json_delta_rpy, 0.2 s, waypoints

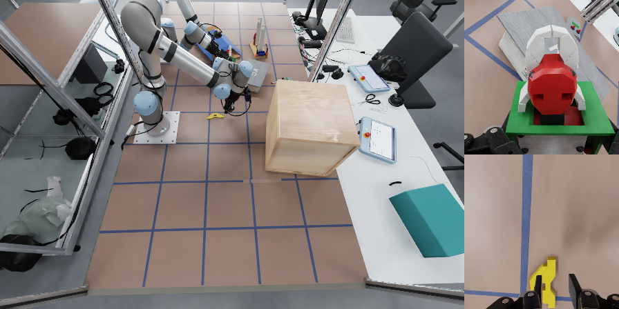R 420 -291 68, -34 -4 -94, 12 -99 -1, 32. L 446 69 145, 77 -11 -63, 35 -75 56, 80. Camera 421 -1124 993, 3 49 -87, 100 -3 2

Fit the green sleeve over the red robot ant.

{"right": {"position": {"x": 0.3, "y": -0.2, "z": -0.2}, "rotation": {"roll": 0.3, "pitch": -0.3, "yaw": 0.3}}, "left": {"position": {"x": 6.2, "y": 7.8, "z": -8.0}, "rotation": {"roll": 20.8, "pitch": -8.2, "yaw": -3.0}, "grip": 0.44}}
